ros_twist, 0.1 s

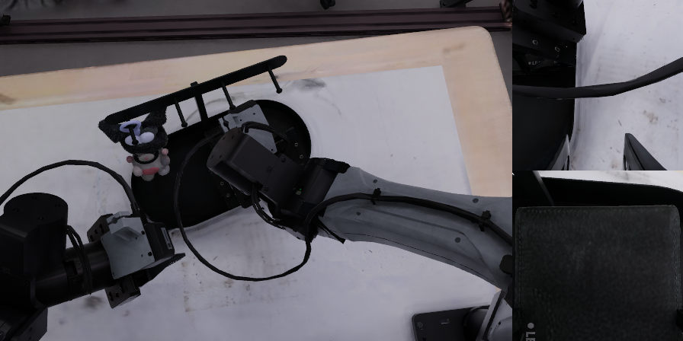R 297 1 35, 55 19 -82, 37 -93 3, 88. L 168 124 107, 23 -76 -61, -96 -29 0, 36. Camera 92 16 696, 27 -3 -96, -11 -99 0

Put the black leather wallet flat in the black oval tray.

right_twist: {linear: {x: 0.005, y: 0.005, z: -0.016}, angular: {x: -0.06, y: 0.11, z: -0.02}}
right_gripper: {position: 0.078}
left_twist: {linear: {x: 0.000, y: 0.000, z: 0.000}, angular: {x: 0.00, y: 0.00, z: 0.00}}
left_gripper: {position: 0.036}
